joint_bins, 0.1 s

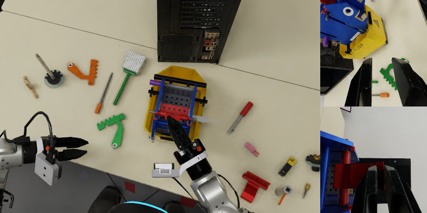R joints -41 -62 50 -50 -32 32 4, 283 11 247, 68 73 8, -10 -1 99, 8. L joints 23 63 30 -9 -29 -47 -70, 185 194 161, 43 -79 -43, -66 4 -75, 24. Camera 81 -28 942, 31 10 -95, 30 -96 0

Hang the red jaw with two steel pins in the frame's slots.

129 128 130 129 125 126 125 0 128 128 128 128 128 128 128 75
